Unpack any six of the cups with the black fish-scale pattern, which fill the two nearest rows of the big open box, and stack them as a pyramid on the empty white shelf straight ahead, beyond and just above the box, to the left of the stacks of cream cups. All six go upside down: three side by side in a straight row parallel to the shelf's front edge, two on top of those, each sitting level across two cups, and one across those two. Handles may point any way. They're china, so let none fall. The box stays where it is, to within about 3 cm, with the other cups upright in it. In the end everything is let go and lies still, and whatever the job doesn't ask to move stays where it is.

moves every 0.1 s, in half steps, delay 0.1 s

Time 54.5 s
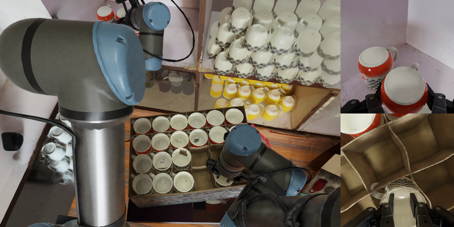C563 R533713295499600494592499462031 L444663439450557566580501559068

R499500502500500500540 L501506498
R500500500500500500540 L501506498
R500500500500500500540 L501506498
R499478502500500500540 L501504498498500499514
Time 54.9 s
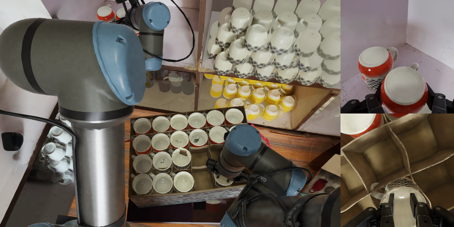C563 R533713295499600494592499462031 L444663439450557566580501559068

R501456503500500500540 L500502500498500499511
R500410506500500500540 L503500497498500499511
R502382507500500500540 L504494493500500500509
R492382525506512508540 L522474472
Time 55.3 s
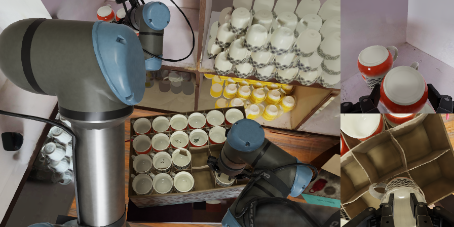C563 R533703296499600493592498462031 L444664439451558565580502559079

R488406536510524514540 L538454452
R470430570519552532540 L554440429496500492500
R458430593523572546540 L559438421492502485500
R448430615521590562540 L567446409480506459500
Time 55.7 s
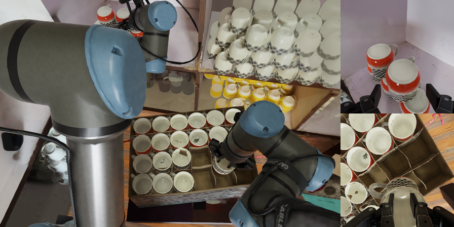C563 R530686304486599503582513444031 L450657430452560564581501559079

R450428616515590566540 L571458402471510437500
R449428620507586574540 L575462390459514416500
R449428620501582578540 L577462385457516409500
R448428622492576586540 L578462381456516407500
